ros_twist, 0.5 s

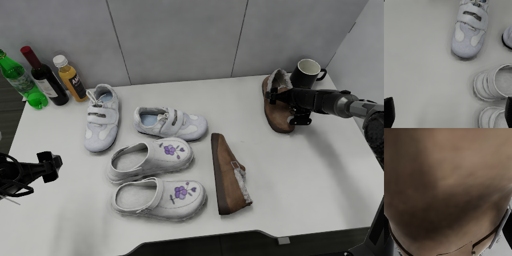R 550 -327 54, 70 13 -70, -3 99 16, 101. L 244 353 260, 59 4 -80, 16 -98 7, 101. Camera 26 43 712, 53 -5 -84, -9 -100 0

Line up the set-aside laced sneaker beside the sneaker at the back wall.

right_twist: {linear: {x: -0.043, y: -0.006, z: 0.041}, angular: {x: -0.01, y: 0.00, z: 0.01}}
right_gripper: {position: 0.101}
left_twist: {linear: {x: 0.113, y: -0.050, z: 0.008}, angular: {x: -0.35, y: 0.17, z: 0.30}}
left_gripper: {position: 0.101}
